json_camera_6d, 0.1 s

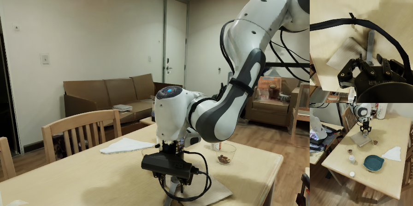R 61 281 698, 7 91 42, -94 -9 34, 59. Camera 459, 1 -97 -23
{"arm": {"position": [0.061, 0.281, 0.698], "rotation": [-0.341, 0.412, -0.845, -0.938, -0.086, 0.337], "gripper": 0.059}}

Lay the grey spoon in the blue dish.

{"arm": {"position": [0.061, 0.281, 0.698], "rotation": [-0.341, 0.410, -0.846, -0.938, -0.085, 0.336], "gripper": 0.020}}
